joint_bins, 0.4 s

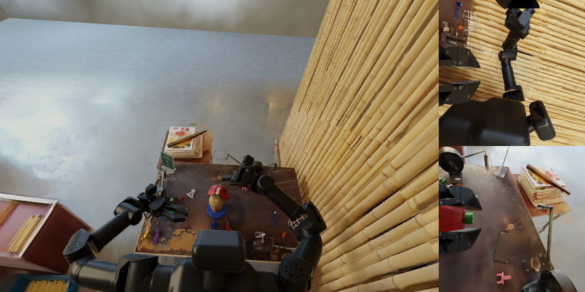R joints -60 -38 60 -94 -139 20 -60, 567 -42 188, 40 40 -82, -17 -85 -50, 37. L joints -26 73 -46 -104 79 -2 -85, 288 159 313, -33 -93 16, -89 36 28, 25. Camera -99 -3 1261, 66 1 -75, 5 -100 2

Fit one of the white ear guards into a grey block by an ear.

125 127 129 134 129 141 130 88 128 128 128 128 128 128 128 60
